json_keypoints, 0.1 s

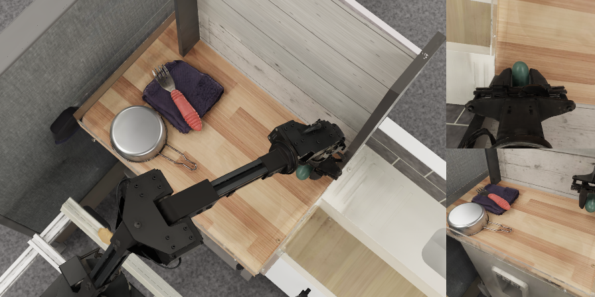R 363 -107 53, -1 1 -100, -15 99 1, 23. Camera 100 -168 1037, 19 17 -97, 66 -75 0
{"arm": {"points": [364.7, -108.5, 173.1, 366.3, -128.7, 52.9, 359.6, -86.0, 53.4]}}

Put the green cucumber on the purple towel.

{"arm": {"points": [363.9, -106.1, 173.7, 365.6, -120.7, 53.6, 360.4, -89.0, 53.9]}}
